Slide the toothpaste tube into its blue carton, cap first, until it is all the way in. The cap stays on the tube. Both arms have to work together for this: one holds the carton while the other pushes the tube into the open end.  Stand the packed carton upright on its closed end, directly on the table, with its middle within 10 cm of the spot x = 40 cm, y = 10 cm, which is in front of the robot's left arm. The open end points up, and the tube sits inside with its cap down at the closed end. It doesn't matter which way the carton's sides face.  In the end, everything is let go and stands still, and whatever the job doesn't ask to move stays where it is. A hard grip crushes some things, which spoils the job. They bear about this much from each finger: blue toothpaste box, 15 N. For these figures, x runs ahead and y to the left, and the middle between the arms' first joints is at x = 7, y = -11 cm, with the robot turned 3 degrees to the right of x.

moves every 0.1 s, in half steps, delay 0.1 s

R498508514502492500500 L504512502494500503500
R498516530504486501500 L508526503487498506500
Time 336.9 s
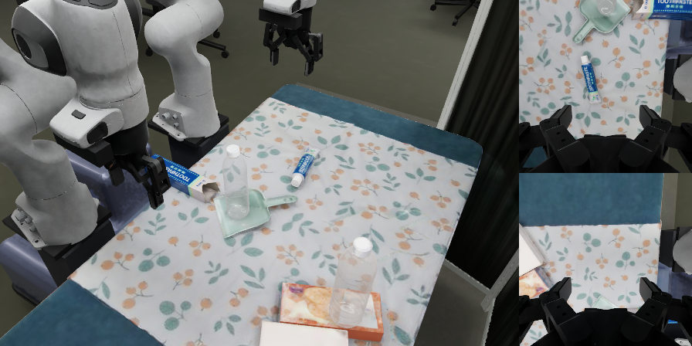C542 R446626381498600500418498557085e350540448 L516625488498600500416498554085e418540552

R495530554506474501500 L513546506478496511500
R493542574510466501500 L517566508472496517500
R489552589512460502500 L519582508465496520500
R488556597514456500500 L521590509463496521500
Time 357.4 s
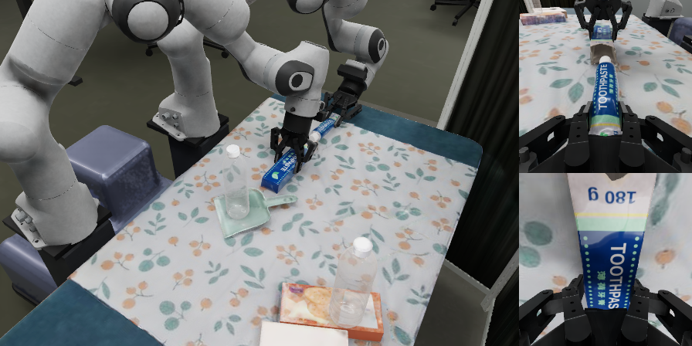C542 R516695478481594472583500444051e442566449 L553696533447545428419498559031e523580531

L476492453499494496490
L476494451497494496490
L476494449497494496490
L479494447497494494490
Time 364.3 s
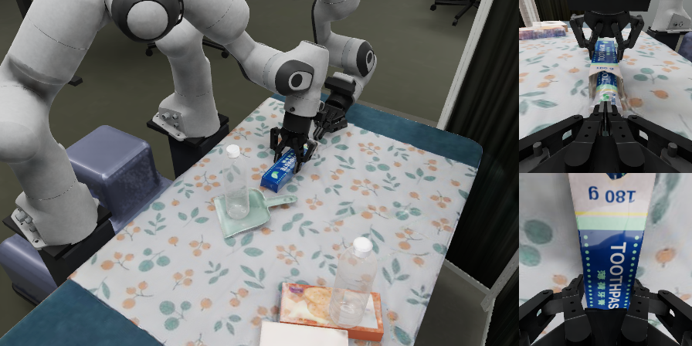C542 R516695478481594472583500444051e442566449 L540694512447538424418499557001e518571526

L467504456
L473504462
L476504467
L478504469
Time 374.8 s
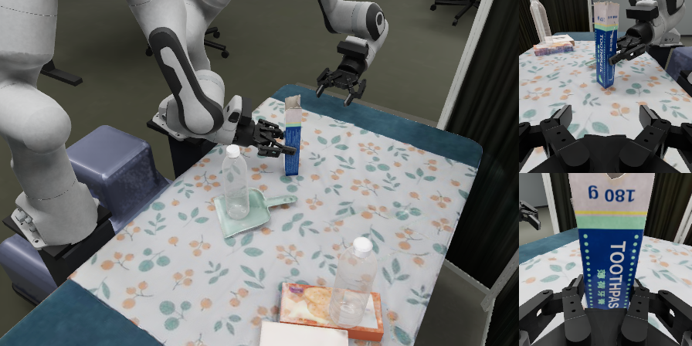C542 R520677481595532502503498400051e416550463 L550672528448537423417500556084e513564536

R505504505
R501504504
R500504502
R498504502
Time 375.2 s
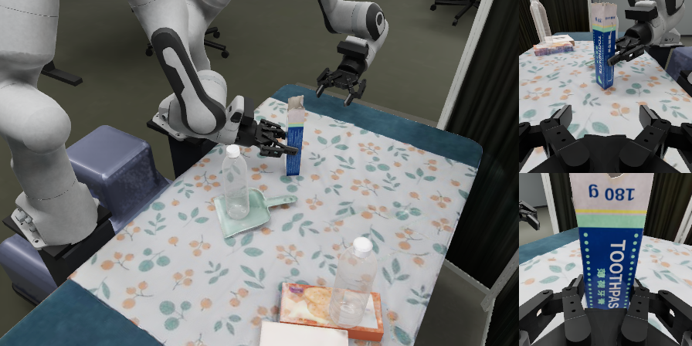C542 R522677481595532502503499400051e417551464 L550672527448537423417500556084e513564536

R498504502
R498504502
R498504502
R498504502
R498504502
R498504502
R498504502
R498504502500500502534
R498504502500500502534
R498502500500500500532
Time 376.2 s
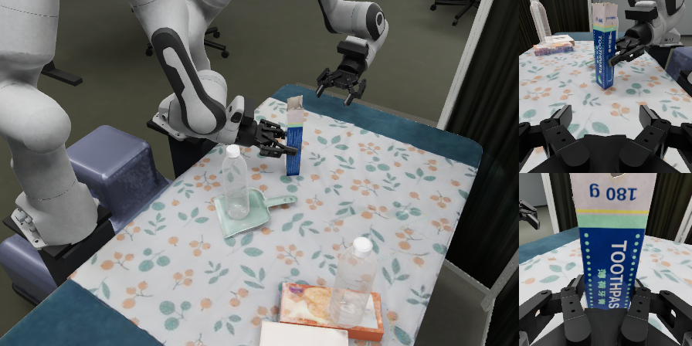C542 R521678482594533502503499400058e417551464 L550672527448537423417500556084e513564536

R502492496500500498522
R505488495501500496513
R505484495
R505486495
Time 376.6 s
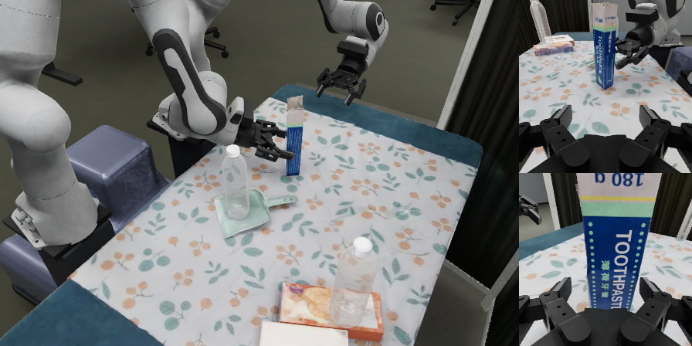C542 R521679482594534503503499400085e418552465 L550672527448537423417500556084e513564536

R503486492
R503488492
R501490494
R496492498
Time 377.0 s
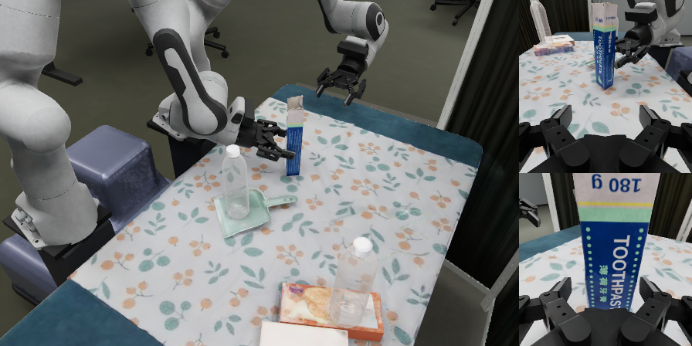C542 R522678482594533503503499400085e418552465 L550672527448537423417500556084e513564536

R494494499
R494496499
R482490498
R472484498
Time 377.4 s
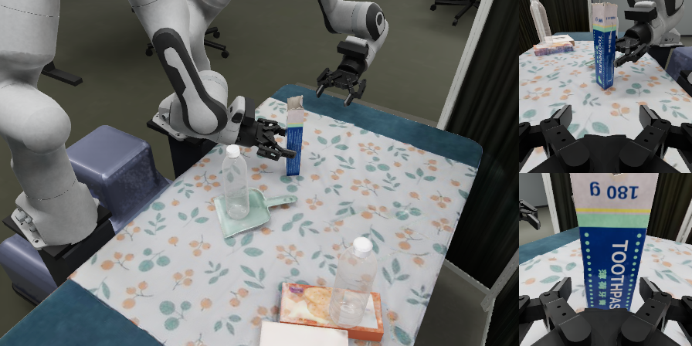C542 R522677482595532503503499400085e417551464 L550672527448537423417500556084e513564536

R456468500
R443454503
R433432504
R429414501
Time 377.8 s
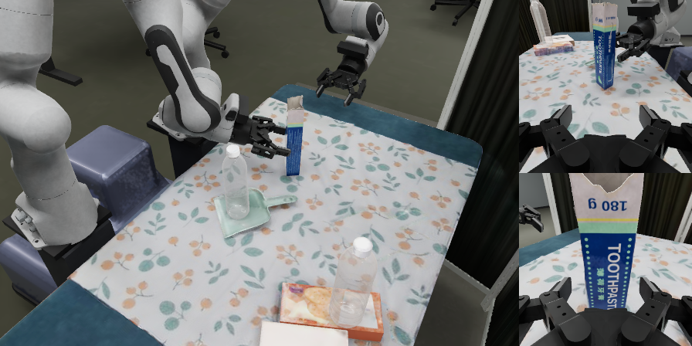C542 R517674481595532504504501400085e414547460 L550672527448537423417500556084e513564536

R434400498
R440392494
R449402491496504501500
R457418492496504503500
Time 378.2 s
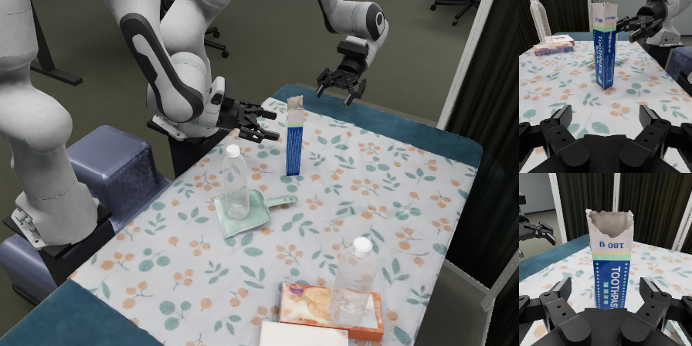C542 R510661482595530505505501400085e404539450 L550672527448537423417500556084e513564536

R467448494495504505500
R476476495495504507500
R484496498495502507500
R488506498495502507500
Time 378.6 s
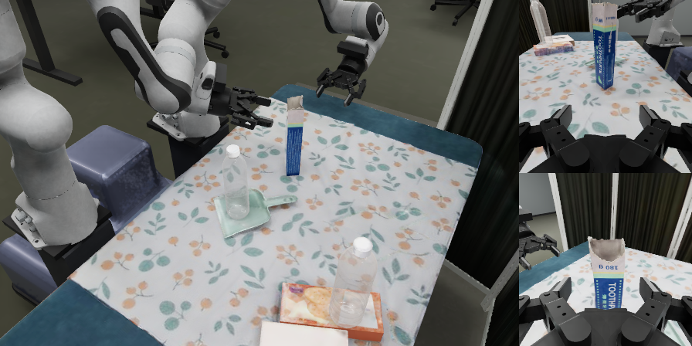C542 R506651481595529504504501400085e397535440 L550672527448537423417500556084e513564536

R492510501495502507500
R494510503495502507500
R496506503495502505500
R499502504
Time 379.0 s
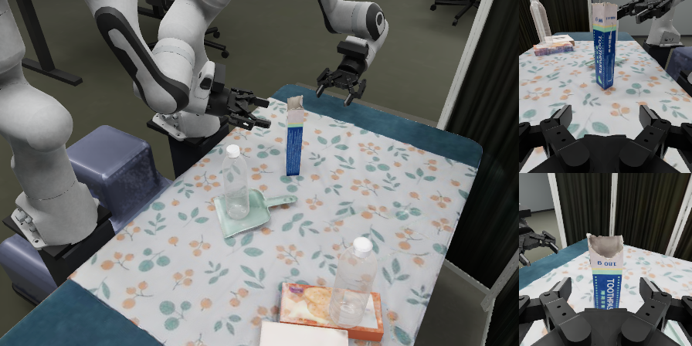C542 R505652481595532503503500400085e397535439 L550672527448537423417500556084e513564536

R504498502
R506498503
R506498501
R504498501
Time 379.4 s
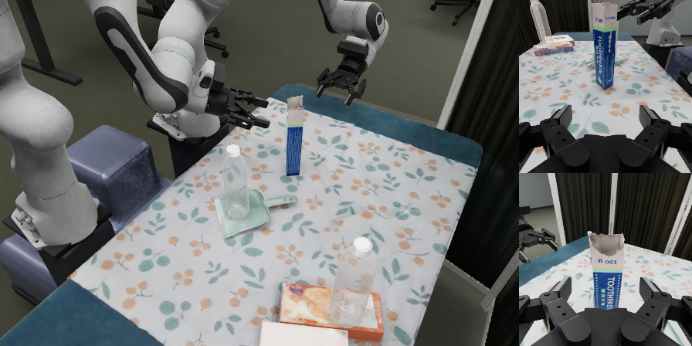C542 R505652481594533502503499400085e397535439 L550672527448537423417500556084e513564536

hold
hold
hold
hold
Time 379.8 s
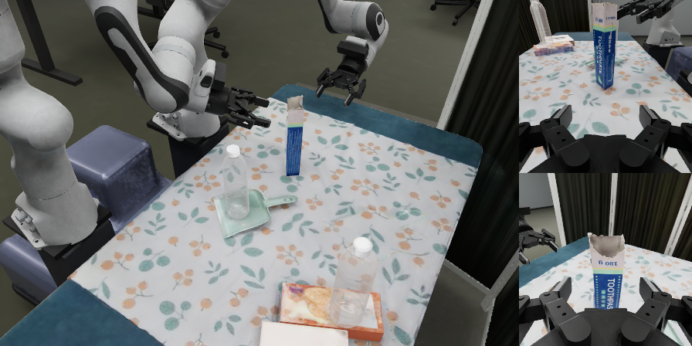C542 R505652481594533502503499400085e397535439 L550672527448537423417500556084e513564536

hold
hold
hold
hold
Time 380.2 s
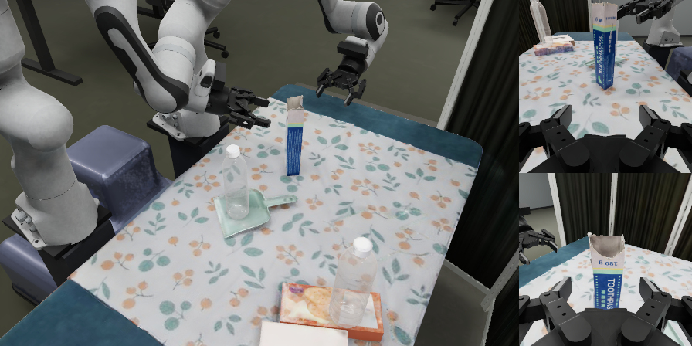C542 R505652481594533502503499400085e397535439 L550672527448537423417500556084e513564536

hold
hold
hold
hold
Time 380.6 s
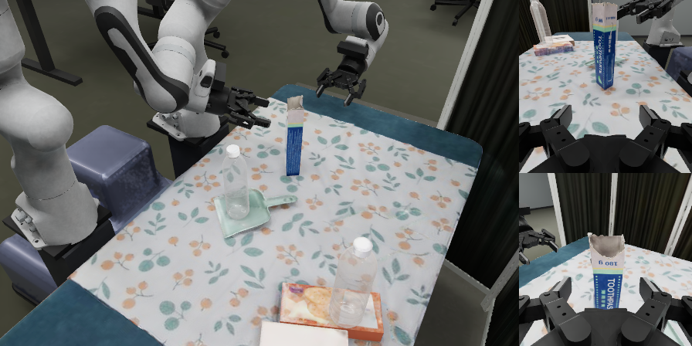C542 R505652481594533502503499400085e397535439 L550672527448537423417500556084e513564536

done
